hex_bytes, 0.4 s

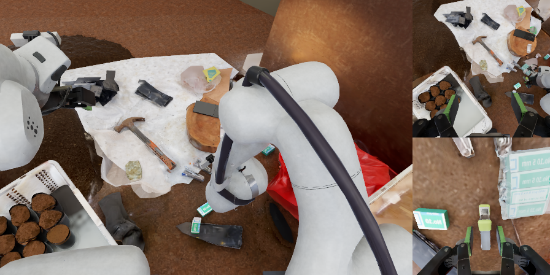R 79 1120 488, 0 100 -1, 75 0 66, 42. L -298 556 450, 1 87 49, 100 -5 7, 88. Camera 1144, 0 83 55, 100 0 0

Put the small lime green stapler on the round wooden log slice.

7FE803806800800800843800800800800800800000
